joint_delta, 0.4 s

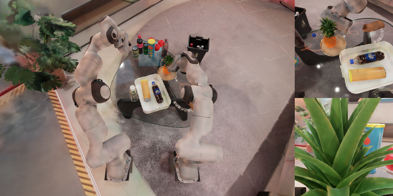R joints -7 61 9 -66 83 128 -77, 828 -158 146, 48 81 -34, 86 -51 0, 78. L joints 32 40 -48 -68 -1 103 124, 722 170 415, 3 -50 -86, -100 -6 1, 77. Camera -172 32 1251, 49 0 -87, 1 -100 0

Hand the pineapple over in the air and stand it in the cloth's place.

R498493501489500499498500 L500500500500500500500501
